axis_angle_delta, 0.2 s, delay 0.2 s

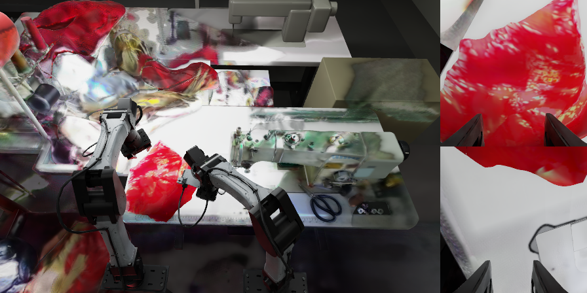R 283 5 94, 17 5 -98, 96 -23 16, 31. L 402 266 148, 16 -1 -99, 58 -81 10, 46. Camera -120 -45 984, 56 2 -83, 4 -100 1

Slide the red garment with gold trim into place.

right position: 4.0 6.0 -1.3; rotation: -0.12 0.33 -0.93 14.2; gripper: 3.0
left position: 2.6 -0.4 -5.5; rotation: -0.10 0.37 0.92 15.0; gripper: 3.4
